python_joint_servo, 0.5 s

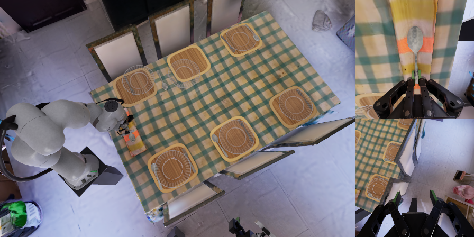R joints -2 -62 -8 -159 -3 125 -7, 354 -440 401, 48 1 -88, 2 -100 -1, 88. L joints 9 2 -7 -165 4 167 111, 348 392 29, 0 0 -100, -93 37 0, 12. Camera 282 -116 1412, 22 19 -96, 67 -75 0
right.servo_j([-0.035, -1.080, -0.146, -2.775, -0.060, 2.186, -0.116])
right.gripper.move(0.088)
left.servo_j([0.158, 0.035, -0.123, -2.879, 0.063, 2.916, 1.940])
left.gripper.move(0.012)

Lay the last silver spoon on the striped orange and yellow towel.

left.servo_j([0.153, 0.044, -0.120, -2.874, 0.060, 2.917, 1.950])
left.gripper.move(0.000)
